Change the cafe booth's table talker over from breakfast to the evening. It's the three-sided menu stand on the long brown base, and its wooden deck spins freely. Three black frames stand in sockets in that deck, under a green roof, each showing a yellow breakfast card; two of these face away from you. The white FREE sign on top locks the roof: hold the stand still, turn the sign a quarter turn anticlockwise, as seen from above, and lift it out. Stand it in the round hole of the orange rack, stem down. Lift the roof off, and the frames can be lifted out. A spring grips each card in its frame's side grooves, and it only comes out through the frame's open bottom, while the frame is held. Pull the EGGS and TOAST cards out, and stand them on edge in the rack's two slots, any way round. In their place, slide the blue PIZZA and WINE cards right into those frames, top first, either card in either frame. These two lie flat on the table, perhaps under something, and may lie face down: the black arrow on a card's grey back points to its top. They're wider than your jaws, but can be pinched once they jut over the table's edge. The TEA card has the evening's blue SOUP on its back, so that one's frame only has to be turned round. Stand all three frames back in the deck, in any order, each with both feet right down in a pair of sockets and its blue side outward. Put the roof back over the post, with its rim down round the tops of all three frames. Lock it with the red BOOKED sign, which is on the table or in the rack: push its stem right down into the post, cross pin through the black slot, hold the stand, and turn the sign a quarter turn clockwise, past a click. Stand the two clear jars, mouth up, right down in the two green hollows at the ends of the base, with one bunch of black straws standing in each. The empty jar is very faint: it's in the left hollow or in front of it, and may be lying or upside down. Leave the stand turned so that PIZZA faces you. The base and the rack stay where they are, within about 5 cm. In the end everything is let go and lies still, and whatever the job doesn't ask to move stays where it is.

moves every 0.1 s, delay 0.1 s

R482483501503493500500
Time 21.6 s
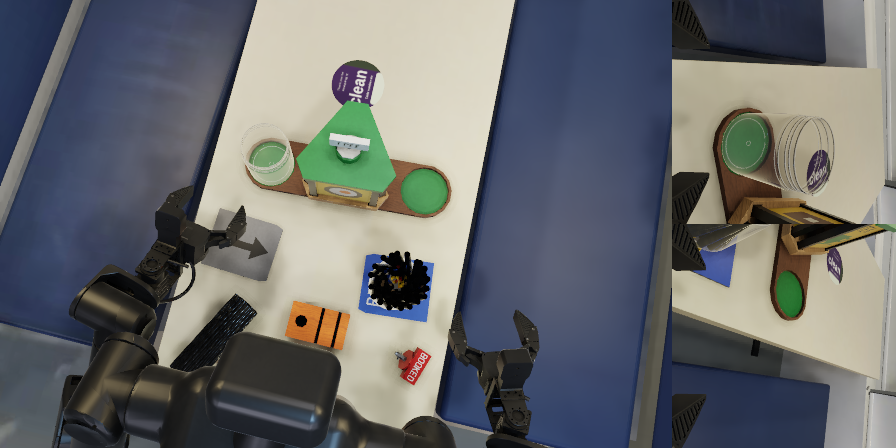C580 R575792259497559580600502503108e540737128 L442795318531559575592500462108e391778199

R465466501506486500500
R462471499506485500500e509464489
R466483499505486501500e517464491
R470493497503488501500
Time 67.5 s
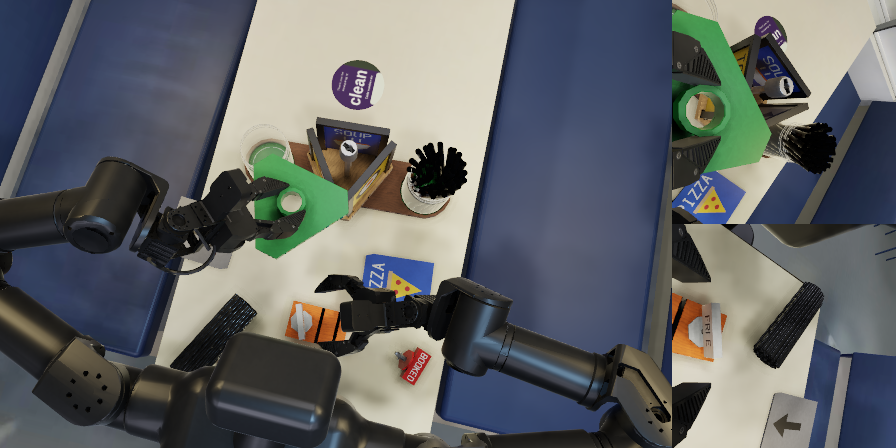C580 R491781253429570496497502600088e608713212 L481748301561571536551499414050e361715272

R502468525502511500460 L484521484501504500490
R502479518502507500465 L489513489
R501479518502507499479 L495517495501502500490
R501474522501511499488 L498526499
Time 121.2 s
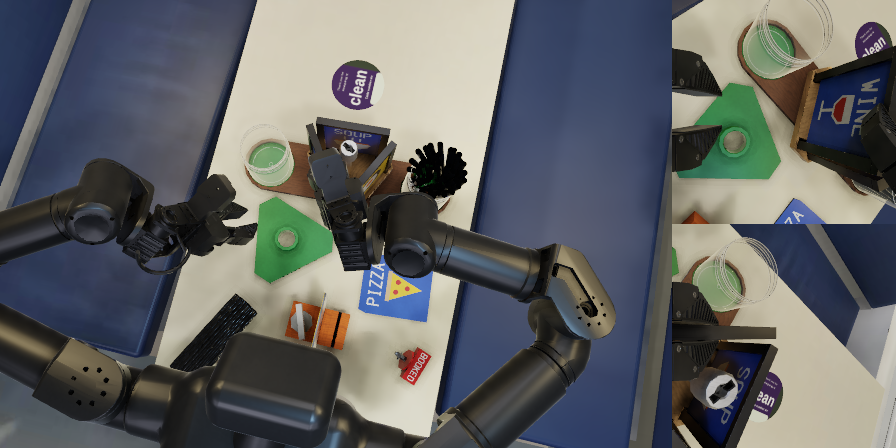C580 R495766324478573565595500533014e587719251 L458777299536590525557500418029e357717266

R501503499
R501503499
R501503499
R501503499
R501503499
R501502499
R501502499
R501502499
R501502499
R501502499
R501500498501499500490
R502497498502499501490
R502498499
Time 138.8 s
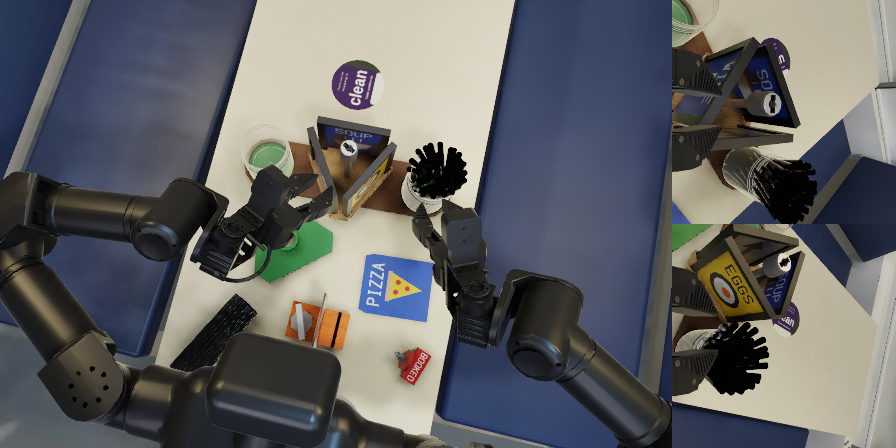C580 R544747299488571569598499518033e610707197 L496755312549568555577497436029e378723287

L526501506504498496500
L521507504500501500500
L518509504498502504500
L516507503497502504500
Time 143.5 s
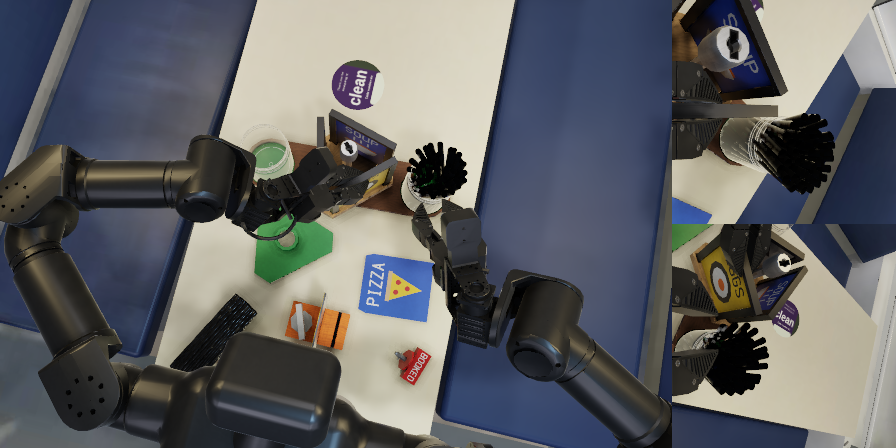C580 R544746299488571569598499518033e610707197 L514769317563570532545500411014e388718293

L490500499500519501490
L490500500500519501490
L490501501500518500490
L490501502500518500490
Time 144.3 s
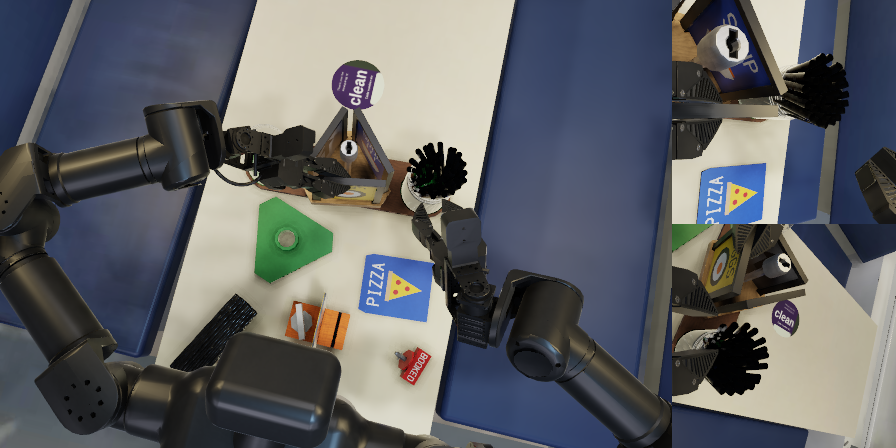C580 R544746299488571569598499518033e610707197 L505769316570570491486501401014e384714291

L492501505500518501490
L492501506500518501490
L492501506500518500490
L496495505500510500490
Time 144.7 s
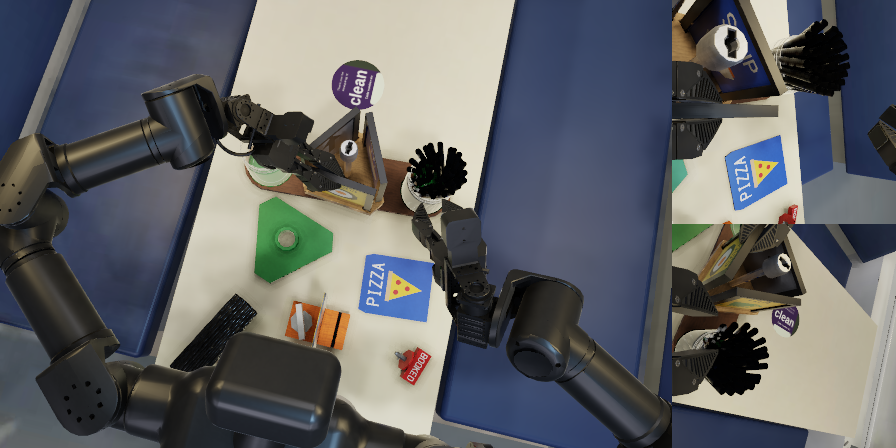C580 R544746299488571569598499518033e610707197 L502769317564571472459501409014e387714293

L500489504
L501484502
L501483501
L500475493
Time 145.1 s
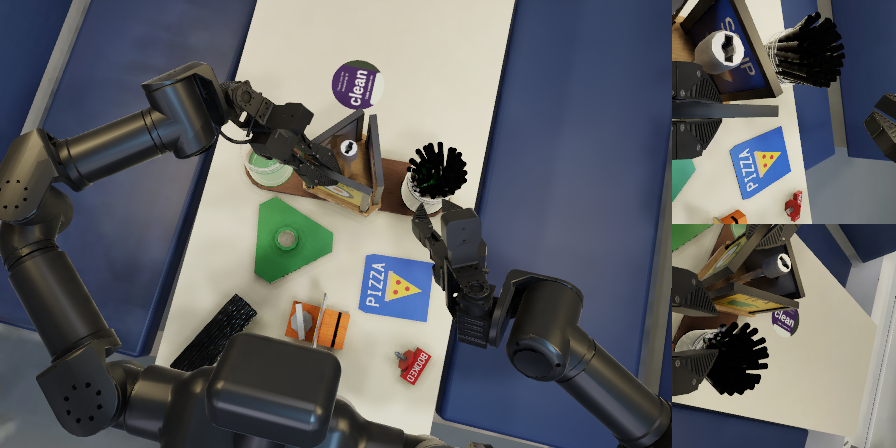C580 R544746299488571569598499518033e610707197 L501765318563571470457500410014e388712293

L498468485501499501490
L499476490
L506480488504499504490
L511480481504496508490
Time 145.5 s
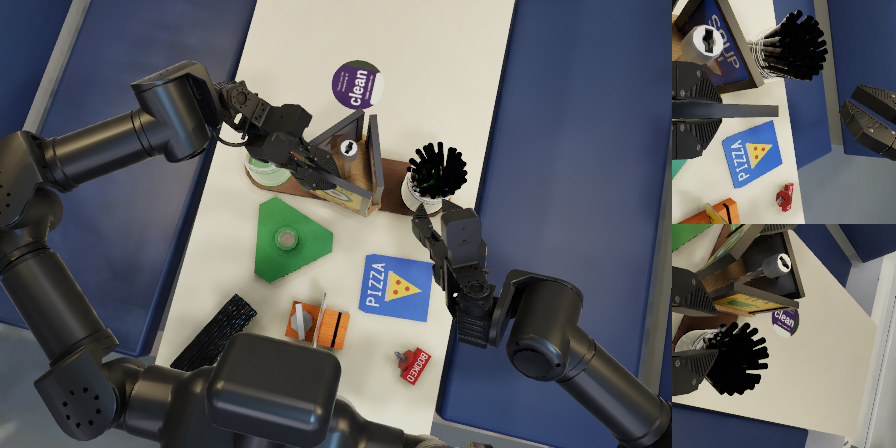C580 R544746299488571569598499518033e610707197 L501757313562573471459499409014e387707293

L516473475505497509490
L501479477507496512490
L488486478509494515490
R491503511500501500500 L476493483508494514490
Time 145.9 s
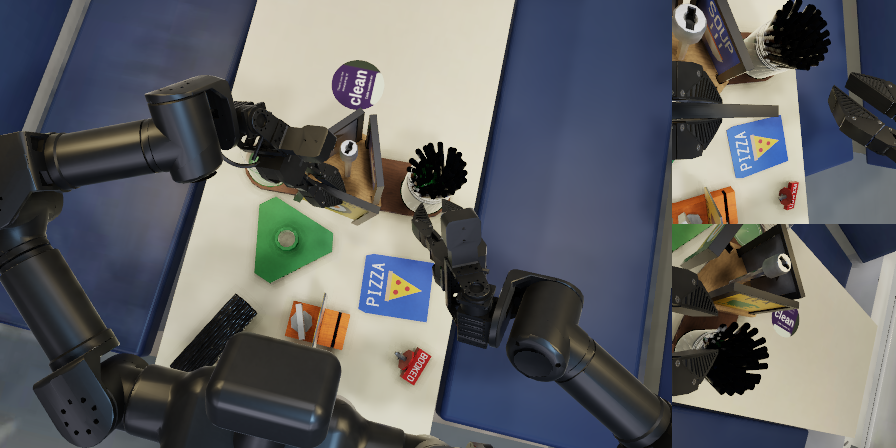C580 R544746299488571569598499518033e609708200 L501751303548586483468499405014e391696292

R481506522500502500500 L470498487507495513490e497484494
R478509521499502501500 L472501494506495510490
R479510520 L473502496506496509490
R481510521500502500500 L468505501506496510490
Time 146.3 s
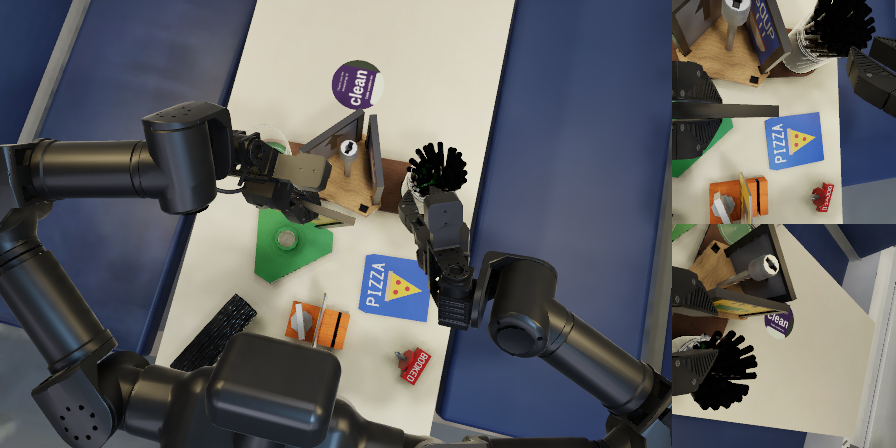C580 R538748306490571570599499515033e609709210 L490751299535593492473501404014e391690290

R479510522500502500500 L465507502505495511490
R486507512 L479505502503497506490
R487509512499501501500 L481507507503498505490e493487491
R486512518499503500500 L474511513504497507490e491486489
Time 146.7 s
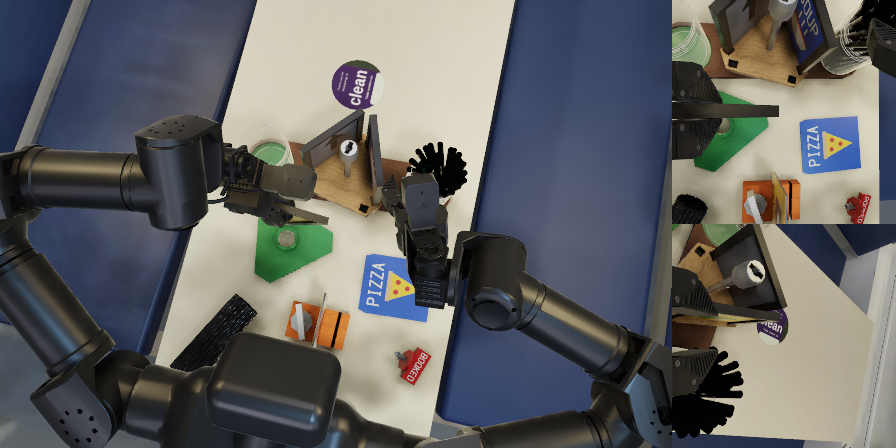C580 R532751314492570571599499512033e605712224 L478755300524597499478504403014e388686288

R482515518 L468512515504496508490
R487511512e490513520 L478508510503497505490
R491510510500501500500e492512515 L483507508502498504490
R491509510 L485507510502498504490e497490493
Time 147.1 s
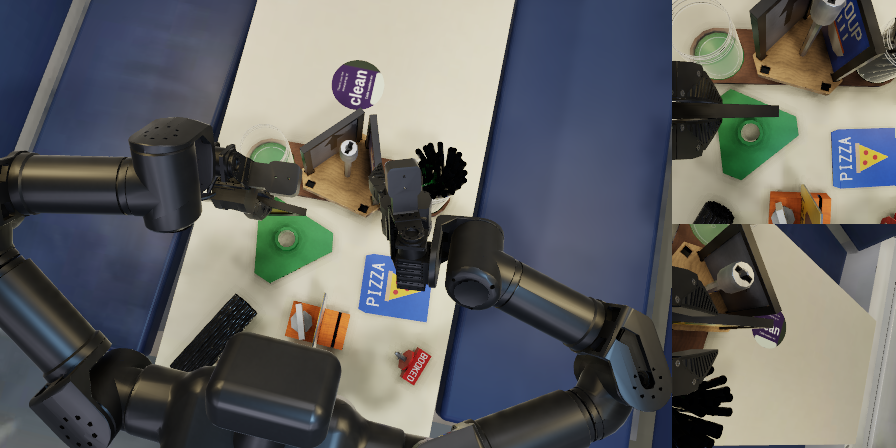C580 R527755320493571570599499511033e602715231 L469758304516599503481506402014e385684285

R491509509500501500500 L485507510501498504490e498489493
R493508507 L488505510502498503490
R494507505499501500500 L491504508502499502490
R496506505 L492503506
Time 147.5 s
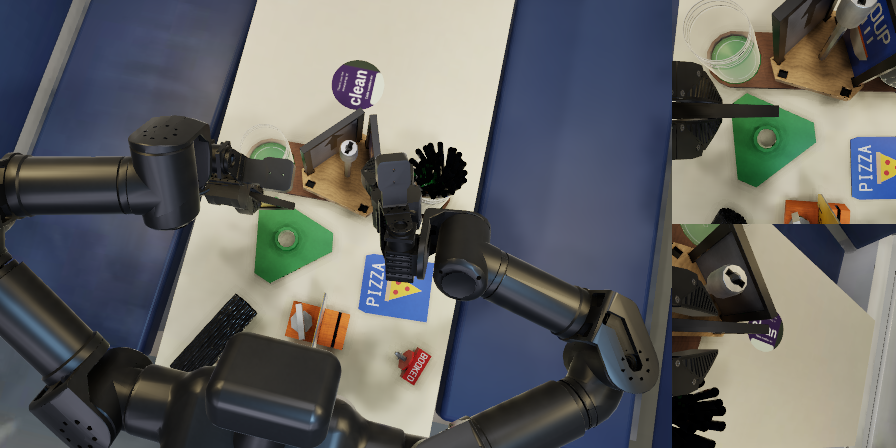C580 R524758323494571571600499510033e599718235 L464761308511599505483507402014e384681283

R496505504 L494502504501499501490e500492495
R497504503 L495502504e502490495
R497504503 L495500506501499502490
R497504504500501500500 L495501506
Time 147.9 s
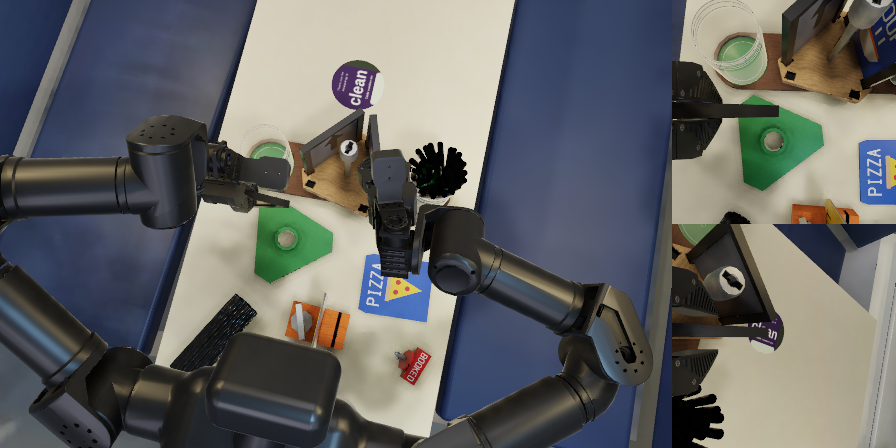C580 R522759325494571570600499509033e598719238 L461762309509599506484507402014e384679282

R497504503 L496501506501499501490
R498503502 L497501504
R499502501 L499499503
L500499503e501495498
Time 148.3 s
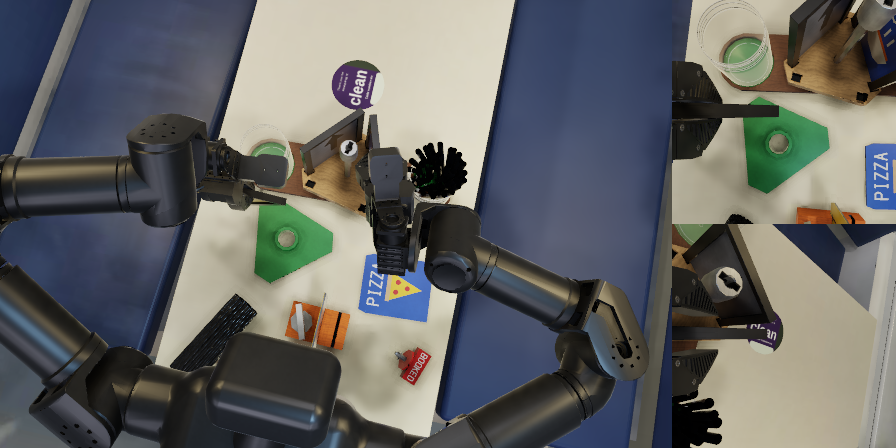C580 R522760325494571570600499509033e597720239 L460763310508599506484507401014e384679282

L500499503e501495498
L500499503
L500499502
L500499502
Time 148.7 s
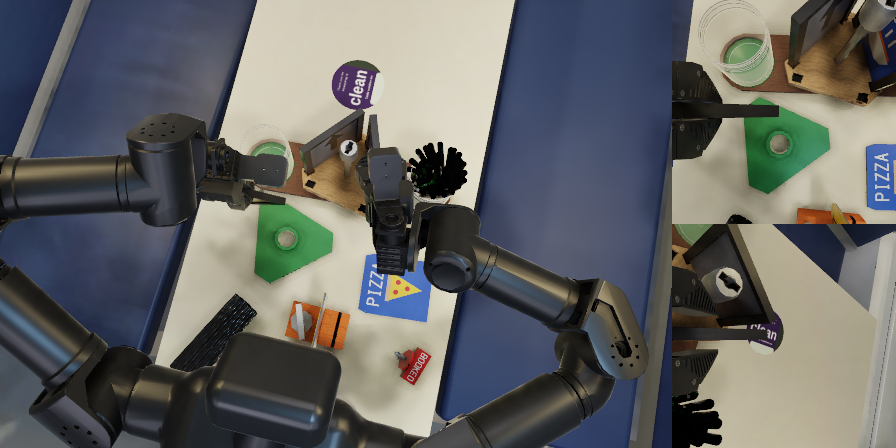C580 R521761325494571570600499509033e597720239 L460763310508599506485508401014e384678281

L501499502
L501499502
L500499502
L500499502
L501499502
L501499502
L501499502
L501499502
L501499502
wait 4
R500507503
R500513506
R499515505
R499508502
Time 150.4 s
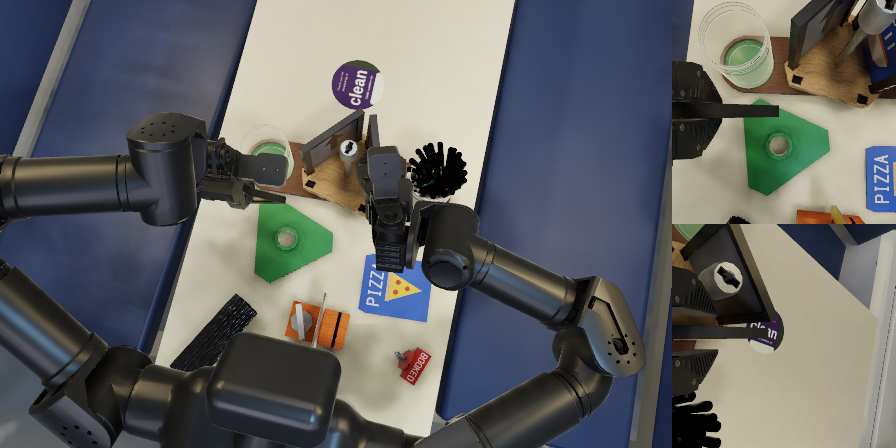C580 R522764327495571571600499508033e597721239 L460763310508599507485508401014e384678281

R499506502
R499507503
R499508502
R499506502
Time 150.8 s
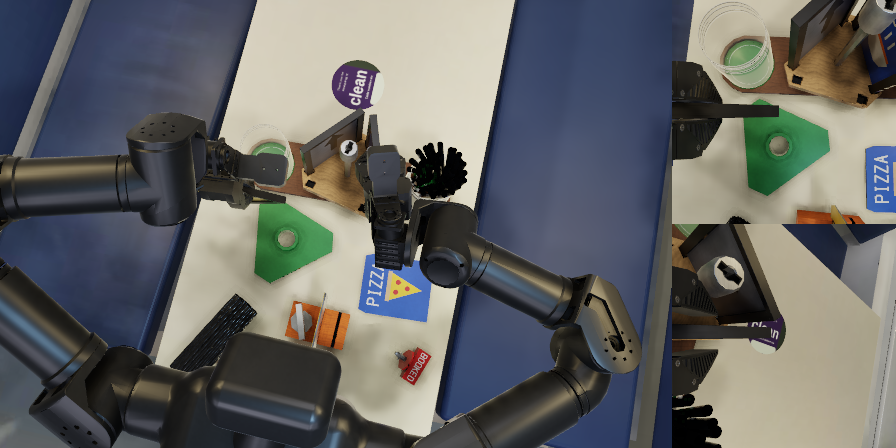C580 R522766328495571570600499508033e596722239 L460763310508599507485508401014e384678281

R499505502
R499506502500500501500
R499506502
R500504501
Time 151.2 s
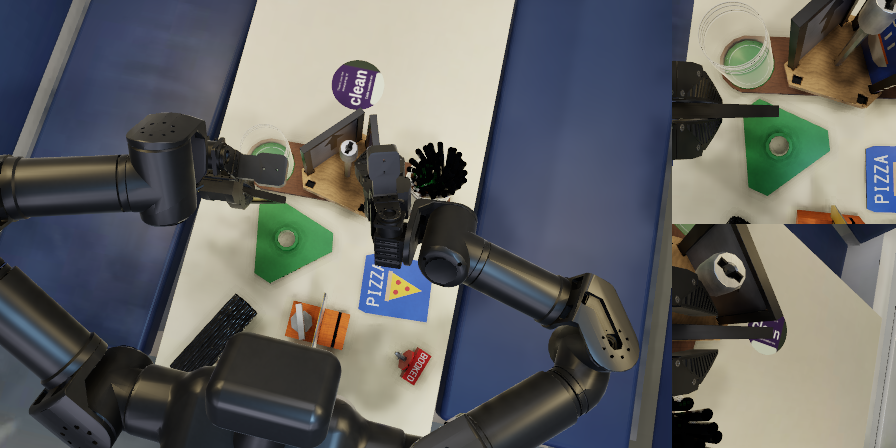C580 R522769329495571571600500508033e596723240 L460763310508599507485508401014e384678281

R499502500500500500467
R499500500500500500467
R499500499500500500476
R500500500500500500487
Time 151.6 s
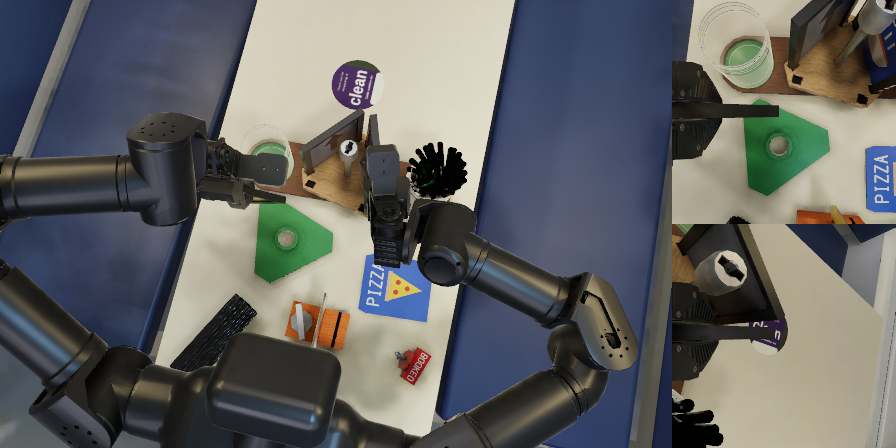C580 R522769329495571571600500508014e596724240 L460763310508599507485508401014e384678281

R500500500500500501487
R500500499500500501487
hold
hold
hold
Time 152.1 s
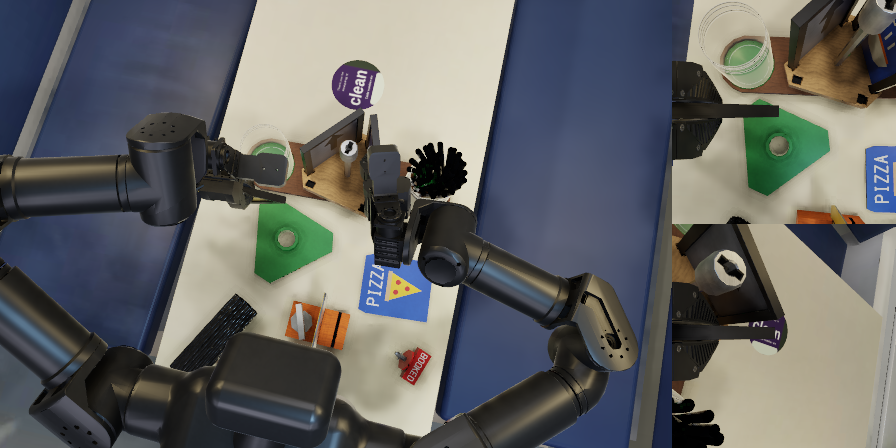C580 R522769329494571571600500508014e596724239 L460763310508599507485508401014e384678281

hold
R500494500
R499488500
R499483501
R499480502
R505474496501499499490
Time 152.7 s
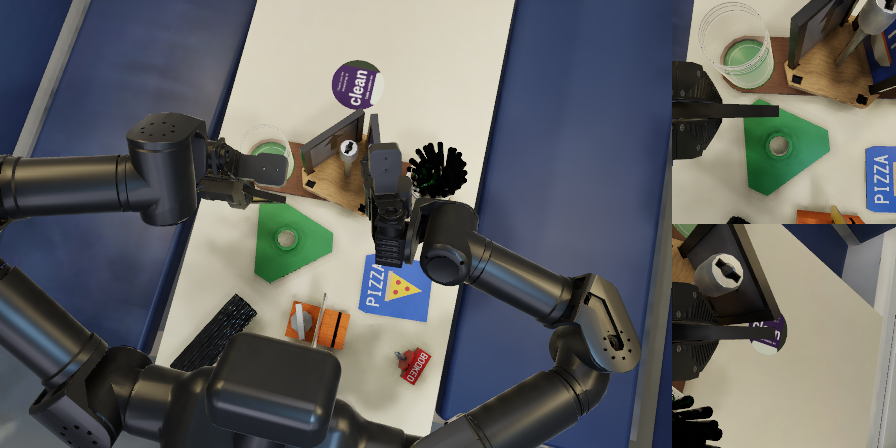C580 R522766329494571570600501508014e597722239 L460763310508599507485508401014e384678281

R511469490
R512474480502497499490
R508482471502494500490
R505490469501494500490
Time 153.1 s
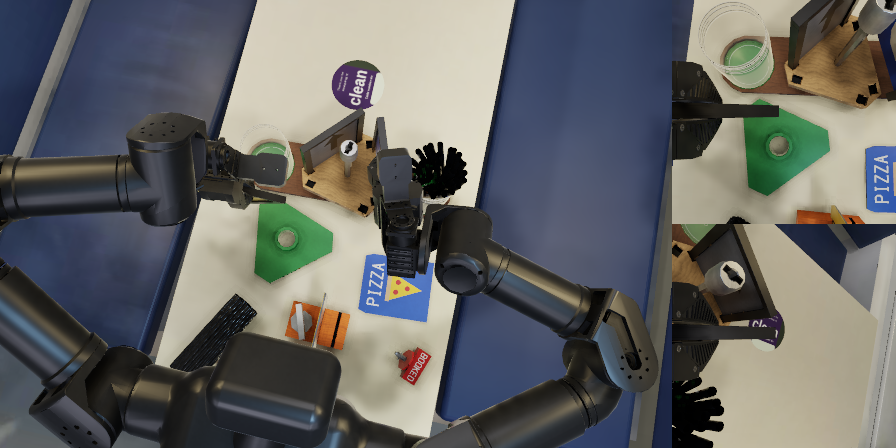C580 R524758322492572569599500512014e600717234 L460763310508599507485508401014e384678281

R503491470501492500490
R500492467501488500490
R501492474501490500490
R498493483501488500490e507498479
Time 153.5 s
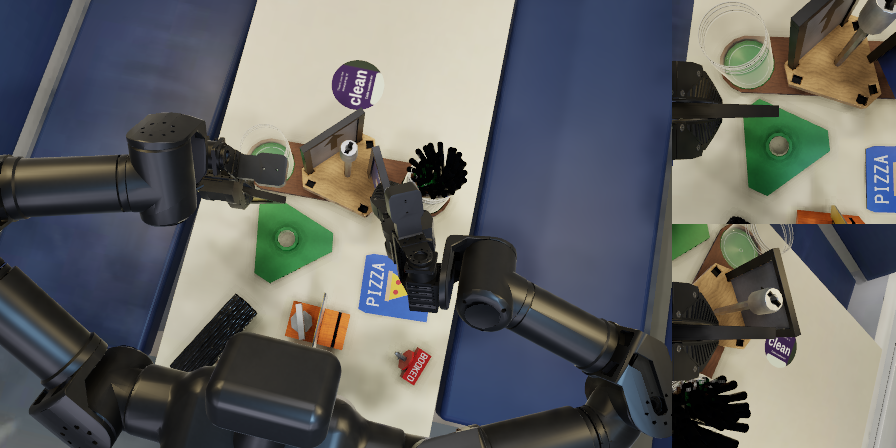C580 R525756308482572567597500525014e606714222 L460763310508599507485508401014e384678281

R491495487501483500490e505499483
R490497490501482500490
R491497494501482500490
R489496499501482500490
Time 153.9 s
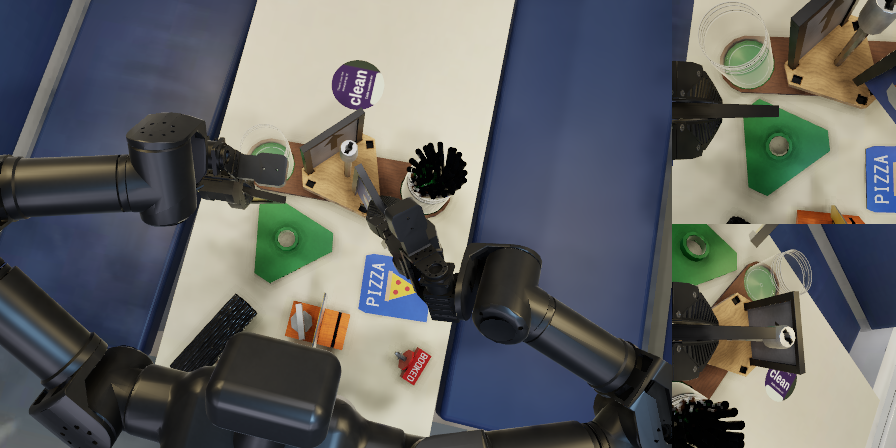C580 R520756302465572560587501549014e607713216 L460763310508599507485508401014e384678281

R487495503502482500490
R482495508502482500490
R480496511501482500490
R476495515501481501490
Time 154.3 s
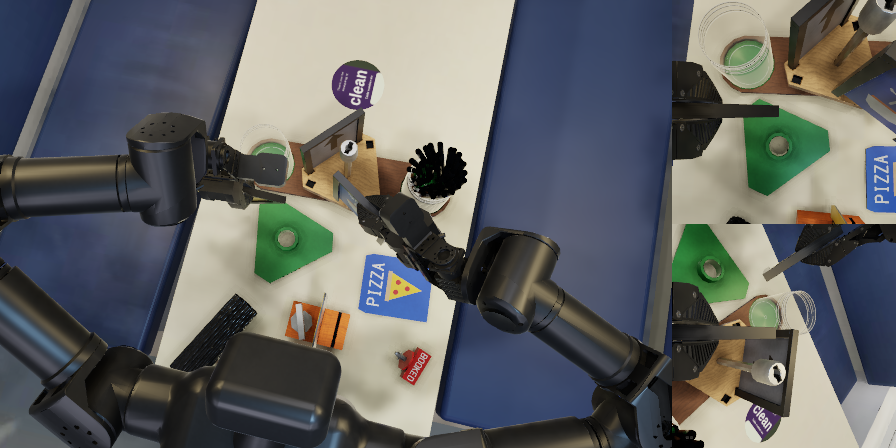C580 R514756302450572549570500571014e606714219 L460763310508599507485508401014e384678281

R475495518501481501490
R477498522501483500490e484513535
R481500523501486500490e483513532
R486500517500490501490
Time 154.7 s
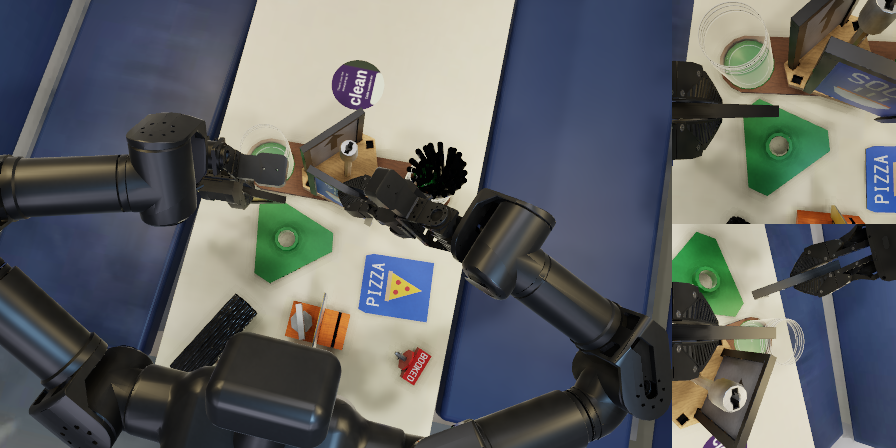C580 R504756310438571533547500588014e602717231 L460763310508599507485508401014e384678281

R494505513500495501490
R498509511
R499510508
R499508506
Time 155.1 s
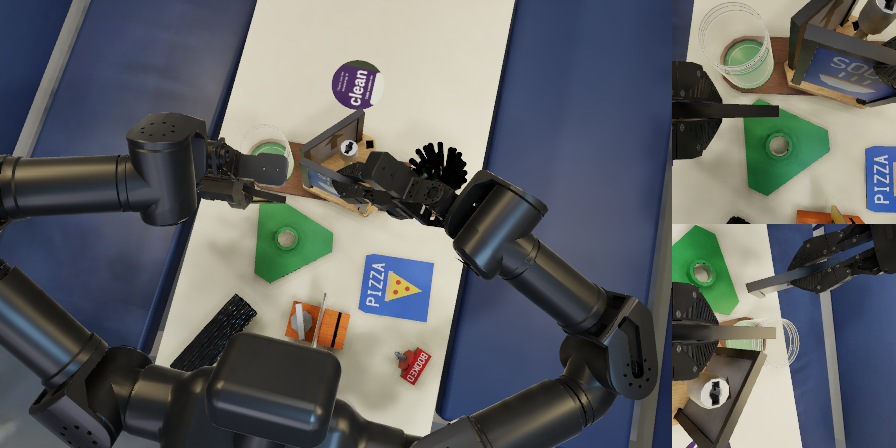C580 R503760315437571531544500590014e599720235 L460763310508599507485508401014e384678281

R499505506
R499505503
R498504501
R499505500
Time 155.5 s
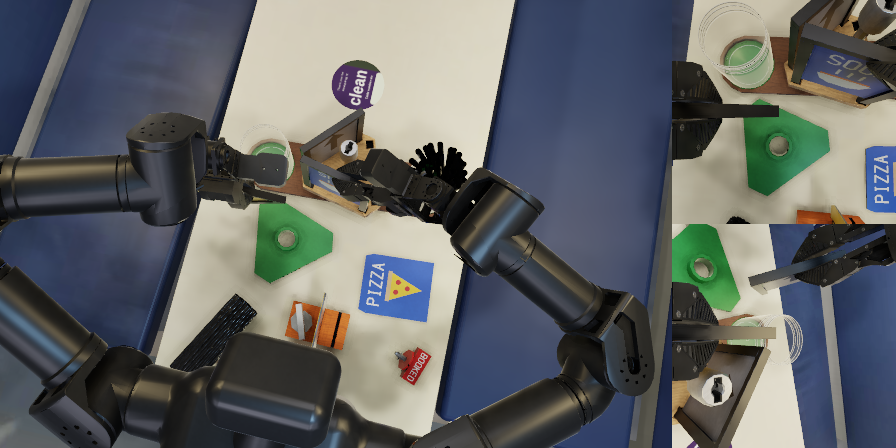C580 R503762316436571530544500590014e599721236 L460763310508599507485508401014e384678281

R499504501
R499505500
R499503500
hold
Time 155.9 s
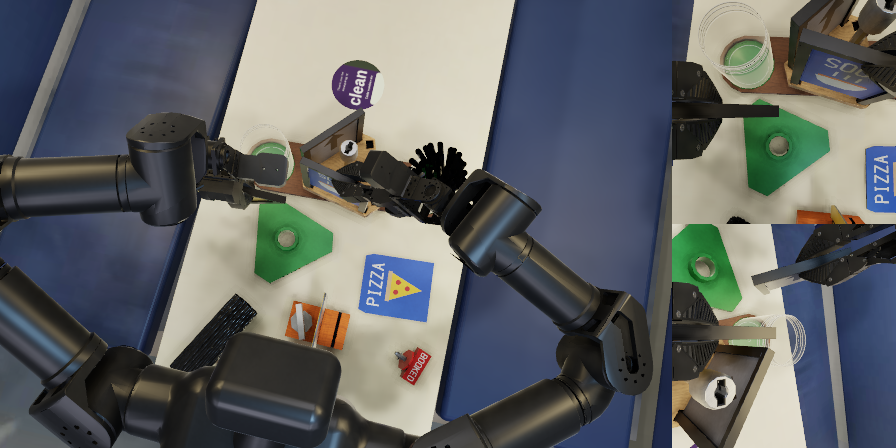C580 R503764316436571530543500590014e599722236 L460763310508599507485508401014e384678281

R500498501
R500498501
R500498501
R499498501
R499498501
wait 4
R500499502500500499490
R501499504499500498490
R501499503
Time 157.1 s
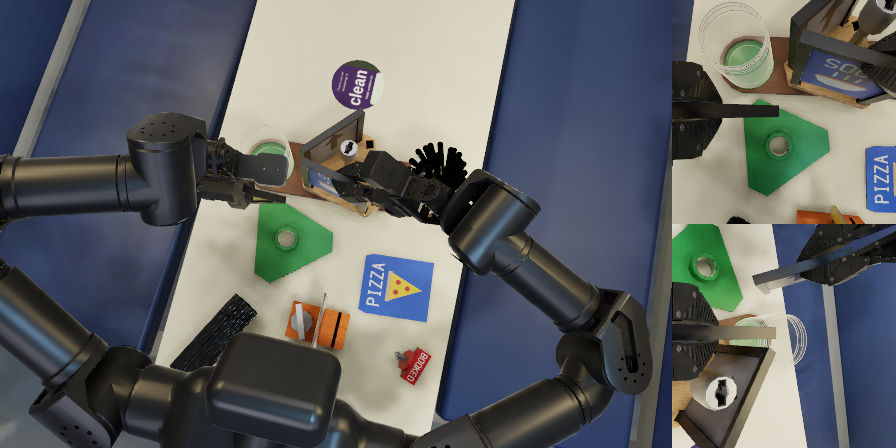C580 R503764316437572530543500590014e599722236 L460763310508599507485508401014e384678281

R500499502
hold
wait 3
R501501499500501500506
R501503499
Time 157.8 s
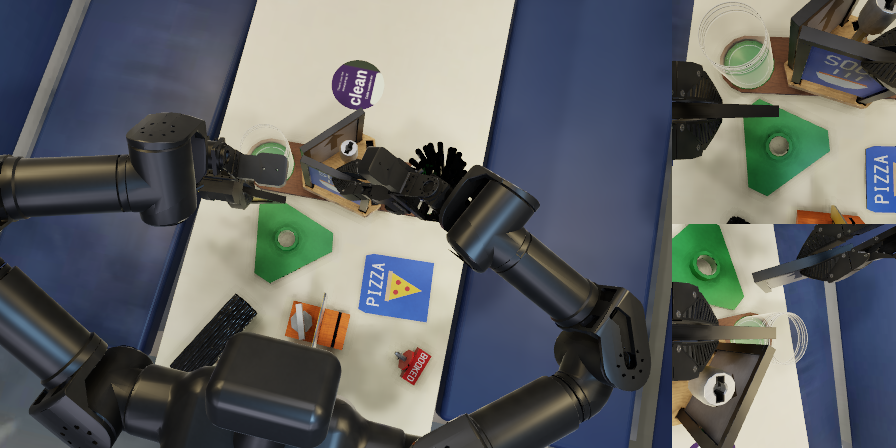C580 R503764317438572530544500590014e598721237 L460763310508599507485508401014e384678281

R501504499
R501505499
R501506499
R501506499
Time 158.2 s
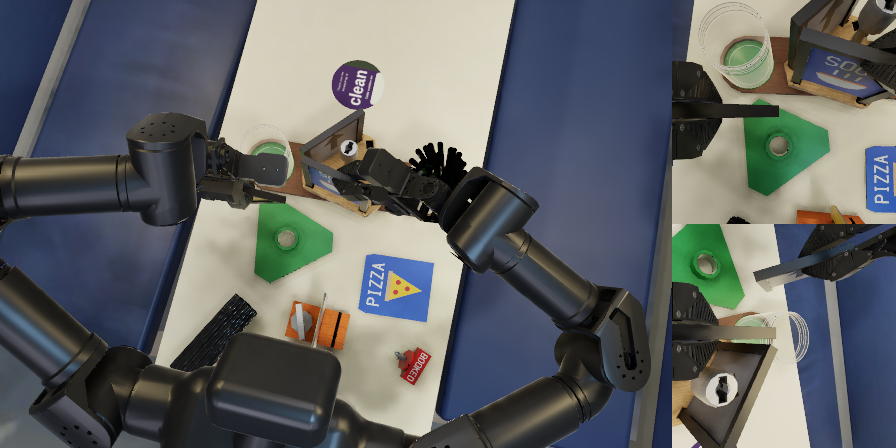C580 R503766317438572530544500590014e598722237 L460763310508599507485508401014e384678281

R500504499
R500502499
hold
hold
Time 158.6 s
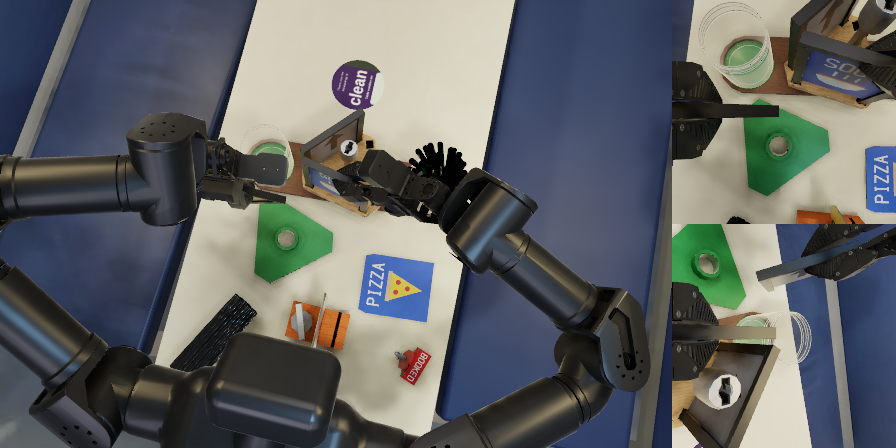C580 R503766317438572530544500590014e598722236 L460763310508599507485508401014e384678281

R500504500
R501506500
R501507499
R501506499
R500506499
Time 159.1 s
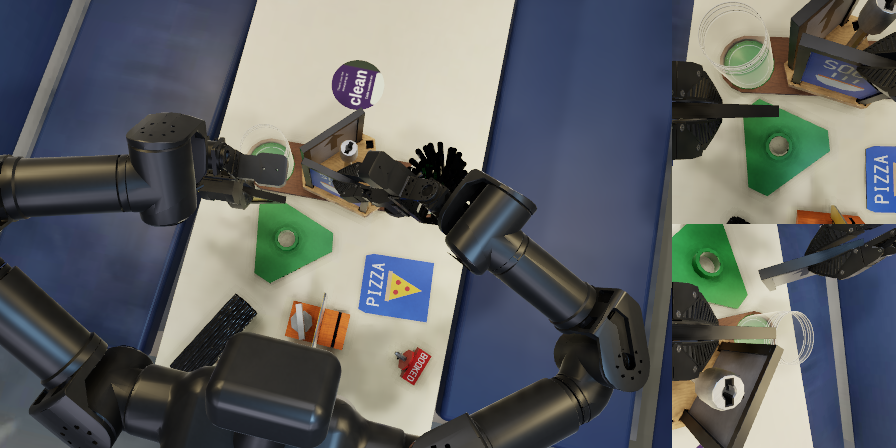C580 R503768317438572531544500590014e598723236 L460763310508599507485508401014e384678281

R500507500
R500505500
R501502499
R501502499
